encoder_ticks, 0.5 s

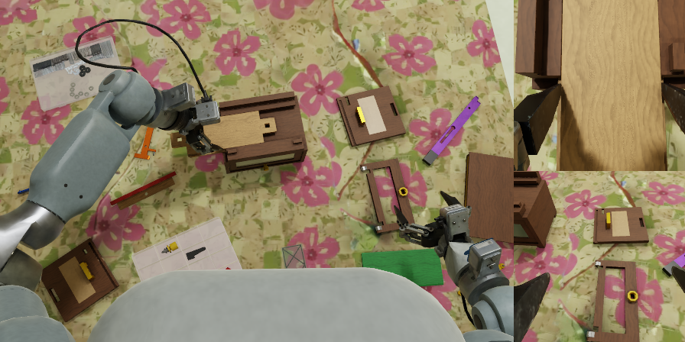R joints -122 49 41 113 32 -1 -6, 289 -329 224, 77 22 -60, 27 -96 0, 101. L joints 35 -59 13 -73 10 21 60, 473 89 133, 8 -49 -87, -99 -15 0, 80. Camera 97 6 1200, 26 0 -97, -2 -100 0
662,2605,2520,3339,2414,2035,1980,101,2451,1378,2201,1218,2161,2292,2736,80

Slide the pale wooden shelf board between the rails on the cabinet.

662,2605,2520,3339,2414,2035,1980,101,2444,1372,2207,1228,2163,2290,2741,93
